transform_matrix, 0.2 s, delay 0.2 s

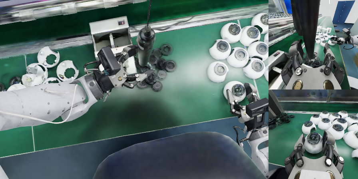R 302 -349 46, 98 17 -12, 17 -99 0, 60. L 411 -49 190, 32 -95 6, -95 -32 3, 69. Camera 199 20 921, 18 -3 -98, -17 -98 0
right matrix: 0.114 0.170 0.979 0.302 0.019 -0.986 0.168 -0.349 0.993 0.000 -0.116 0.046; gripper: 0.060
left matrix: 0.006 -0.948 0.318 0.411 0.069 -0.316 -0.946 -0.049 0.998 0.027 0.064 0.190; gripper: 0.069

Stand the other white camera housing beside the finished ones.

right matrix: 0.107 0.118 0.987 0.310 0.014 -0.993 0.117 -0.385 0.994 0.001 -0.107 0.032; gripper: 0.048
left matrix: 0.006 -0.946 0.323 0.393 0.069 -0.322 -0.944 0.011 0.998 0.028 0.063 0.187; gripper: 0.070
